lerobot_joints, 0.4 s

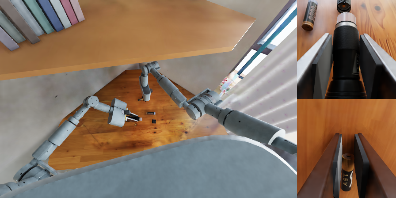R joints 149 -99 -106 -29 8 83 106, 562 -137 12, -1 0 -100, -100 -1 1, 12. L joints -111 -93 134 -75 -55 69 72, 396 -35 65, -21 -72 -66, -96 28 1, 26. Base. Head -15 60. Camera 73 -16 856, 49 -15 -86, -25 -97 3
{"right_j1.pos": 148.8, "right_j2.pos": -99.1, "right_j3.pos": -106.4, "right_j4.pos": -29.2, "right_j5.pos": 7.9, "right_j6.pos": 82.8, "right_j7.pos": 105.6, "right_grip.pos": 13, "left_j1.pos": -111.4, "left_j2.pos": -93.2, "left_j3.pos": 133.6, "left_j4.pos": -75.1, "left_j5.pos": -54.5, "left_j6.pos": 69.5, "left_j7.pos": 72.4, "left_grip.pos": 29, "forward.pos": 0.0, "left.pos": 0.0, "turn_left.pos": 0.0, "pan.pos": -15.4, "tilt.pos": 59.9}

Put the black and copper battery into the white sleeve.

{"right_j1.pos": 147.4, "right_j2.pos": -98.8, "right_j3.pos": -106.4, "right_j4.pos": -37.3, "right_j5.pos": 7.8, "right_j6.pos": 89.6, "right_j7.pos": 106.6, "right_grip.pos": 0, "left_j1.pos": -111.7, "left_j2.pos": -93.4, "left_j3.pos": 133.8, "left_j4.pos": -75.1, "left_j5.pos": -54.3, "left_j6.pos": 69.6, "left_j7.pos": 72.0, "left_grip.pos": 0, "forward.pos": 0.0, "left.pos": 0.0, "turn_left.pos": 0.0, "pan.pos": -15.4, "tilt.pos": 59.8}
